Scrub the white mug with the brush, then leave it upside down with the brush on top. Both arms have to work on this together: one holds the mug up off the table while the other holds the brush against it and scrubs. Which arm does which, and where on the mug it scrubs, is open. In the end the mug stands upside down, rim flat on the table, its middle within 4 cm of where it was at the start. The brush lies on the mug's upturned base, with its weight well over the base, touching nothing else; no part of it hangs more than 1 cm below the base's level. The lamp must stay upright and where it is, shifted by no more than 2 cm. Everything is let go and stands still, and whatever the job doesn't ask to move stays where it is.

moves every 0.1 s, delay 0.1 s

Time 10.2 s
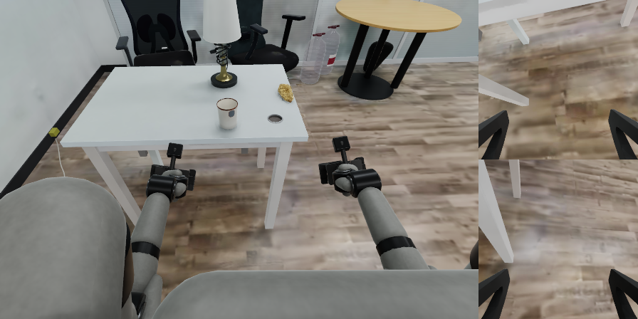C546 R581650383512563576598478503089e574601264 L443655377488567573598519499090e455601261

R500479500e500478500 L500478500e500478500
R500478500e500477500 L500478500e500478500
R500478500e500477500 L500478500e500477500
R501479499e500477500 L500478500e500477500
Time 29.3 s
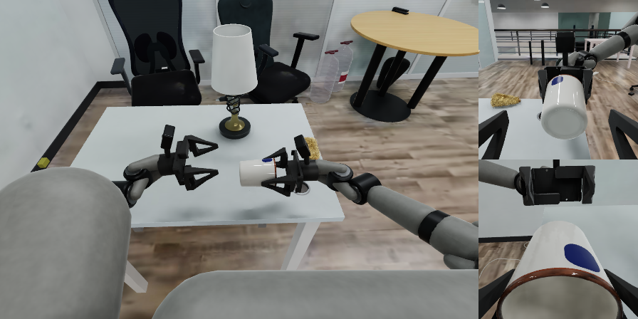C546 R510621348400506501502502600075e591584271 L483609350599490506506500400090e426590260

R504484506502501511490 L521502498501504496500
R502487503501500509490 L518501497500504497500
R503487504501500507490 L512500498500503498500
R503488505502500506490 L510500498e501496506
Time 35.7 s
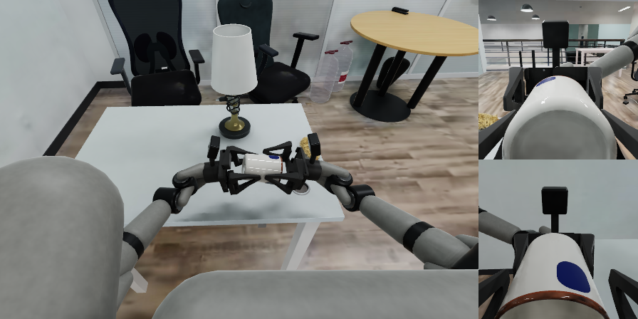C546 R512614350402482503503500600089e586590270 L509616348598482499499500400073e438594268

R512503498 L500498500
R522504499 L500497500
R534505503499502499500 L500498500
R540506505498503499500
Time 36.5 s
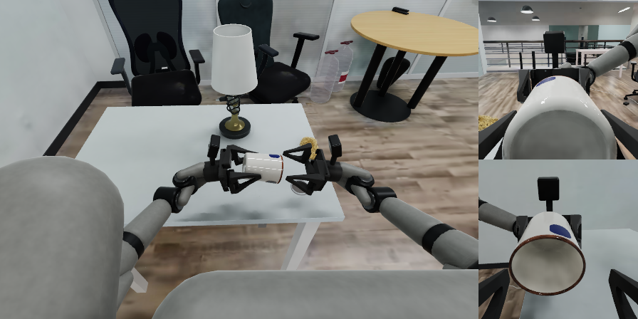C546 R528618353401487509509503600089e591587268 L510615348598482499499500400073e438594268

R526503522492515490500 L509502504500500501490
R525503522491515490500 L516504508500500502490
R525500523492516491500 L521505511500500503490
R525501523492516491500 L525504511
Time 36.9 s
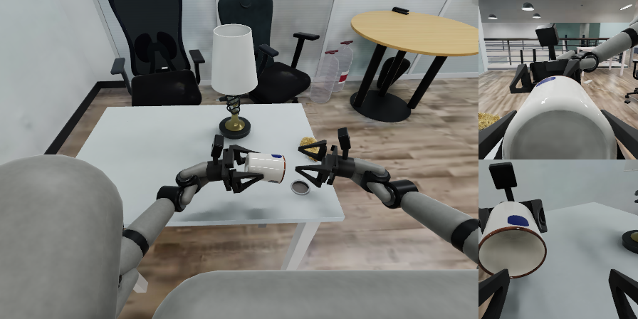C546 R538620361405503532532513594089e598581266 L512617351599484500500500400073e440595270

R523503521492515491500 L526504509500501502490
R522503522492515490500 L527505507500501502490
R521502523492515491500 L527505508501501503490
R519502523492516491500 L528505508
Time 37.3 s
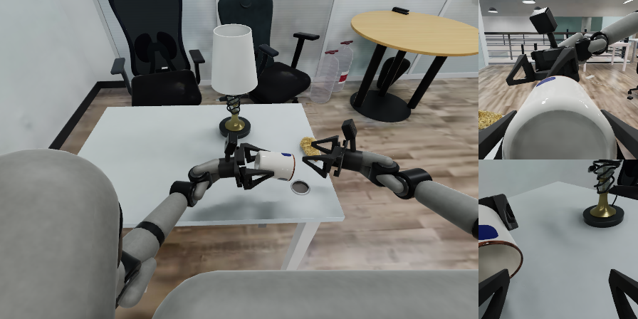C546 R547623370416520550553517583089e602575266 L520620355599488500500499400073e447595274

R518503523492516491500 L527504508501501502490
R515504522492515491500 L523502507
R514503523493515491500 L518500506501501501490
R511503523493515491500e493499510 L512497503
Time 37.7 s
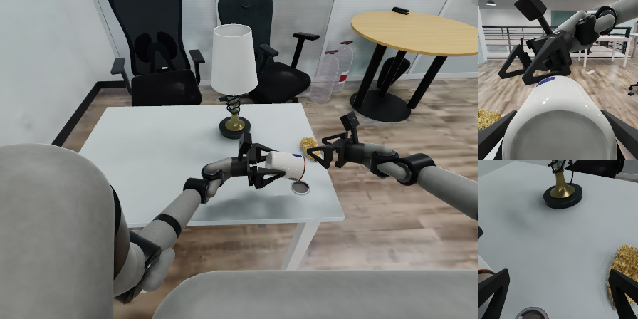C546 R556626379433537564572517567089e603571269 L528624358600491500500499400073e453594279

R508504523492515492500 L506496502
R507503524493516492500 L502496501
R508503525493516491500 L502496501
R507505524493515491500 L501497501
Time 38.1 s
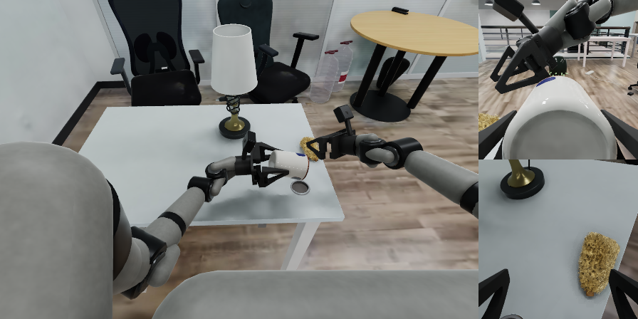C546 R560629388453552571587514547089e599571274 L530623358600491499499499400073e455594280

R505505522493514492500 L501497500
R501502515496509494500 L502497500
R501500513497507495500 L501498500
R505502512496508495500 L501498500
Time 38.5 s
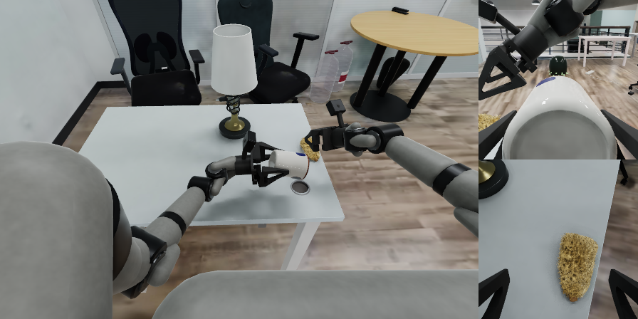C546 R562631395470562573594508532089e592572281 L530623359600491499499500400073e455594280

R504502511496508495500 L501498500
R502498511498506496500
R503497509499504497500
R504499508498505498500
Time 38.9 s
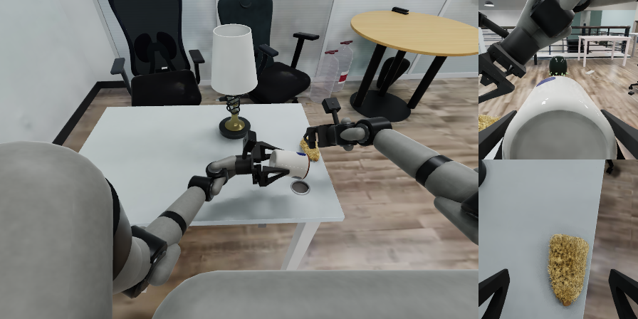C546 R562633398480567571597504523089e587571286 L530623359600491499499500400073e455594280

R505500508498506497500
R503499508498505497500
R502498507498504497500
R503497505499503498500e492502503
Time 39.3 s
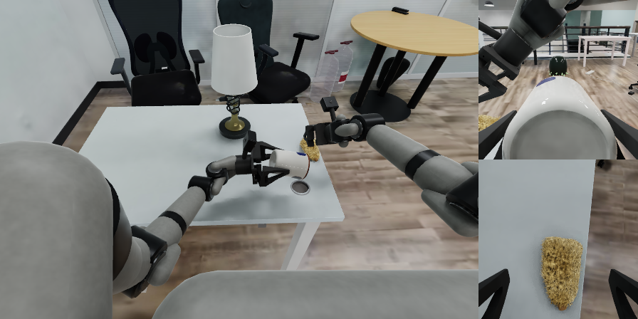C546 R564634400487570570598501517089e583571289 L530623359600491499499500400073e455594280

R502496503e496503500
R501498501
R499502498
R499502498
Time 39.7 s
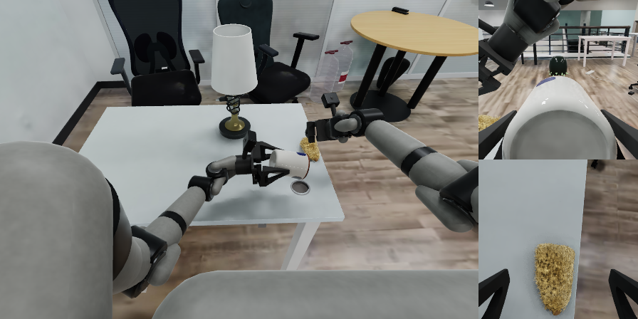C546 R565632402489570571599500515089e582571290 L530623359600491499499500400073e455594280

hold
hold
hold
R499498500
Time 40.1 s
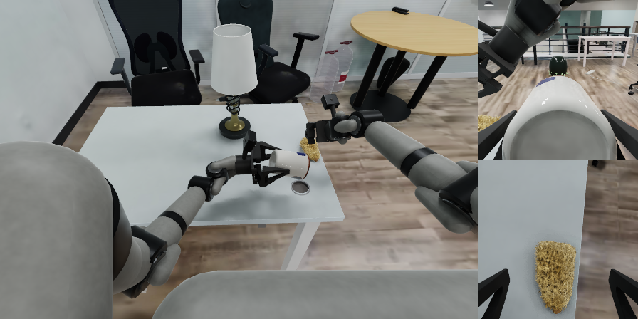C546 R565633402489570570599500515089e582572290 L530623359600491499499500400073e455594280

hold
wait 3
R500508500
R498516501500499500500
R497526502
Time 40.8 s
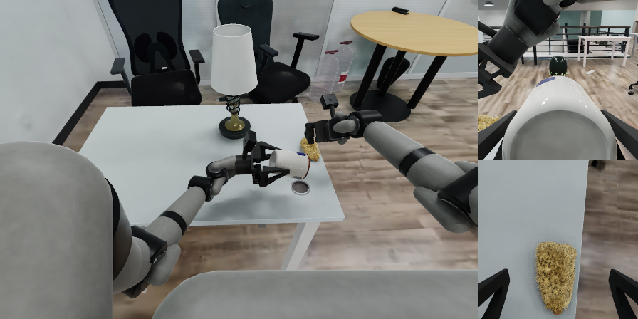C546 R565634402490570570599499515089e580572290 L530623359600491499499500400073e455594280

R496528502500498501500
R495519502
R496513505
R498511507
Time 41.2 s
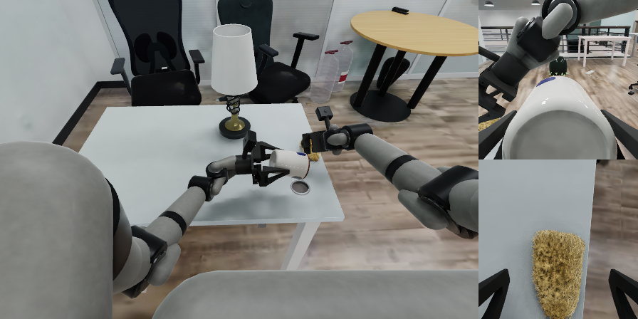C546 R564645402489571570599499517089e575573292 L530623359600491499499500400073e455594280

R497511505
R495504508
R495500508
R496500506
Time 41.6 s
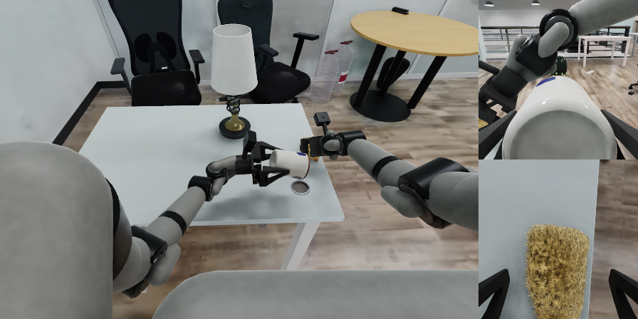C546 R564651404489571569599499516089e568573296 L530623359600491499499500400073e455594280

R496502505
R497503504
R495503504
R493502503
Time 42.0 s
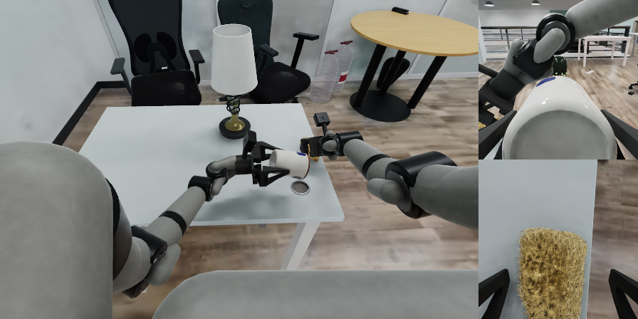C546 R565652406490570570599498516089e563572298 L530623359600491499499500400073e455594280

R494504499
R494503498
R499498501
R500497501
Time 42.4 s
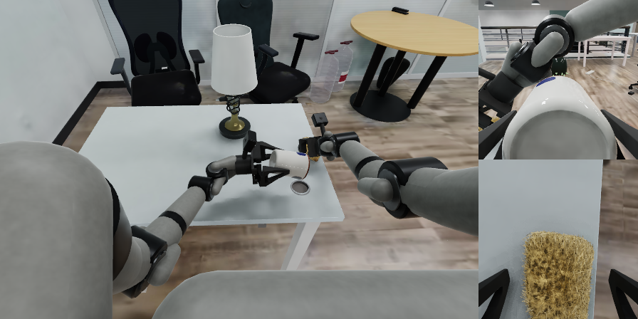C546 R563653406489570570599499517089e561573298 L530623359600491499499500400073e455594280

R499498501
hold
hold
hold
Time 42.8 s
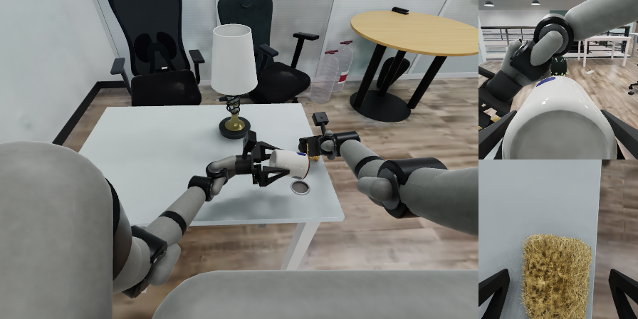C546 R564652406489570571599499517089e561573298 L530623359600491499499500400073e455594280

hold
R499499500500500500460
R499499500500500500460
R500499500500500500460
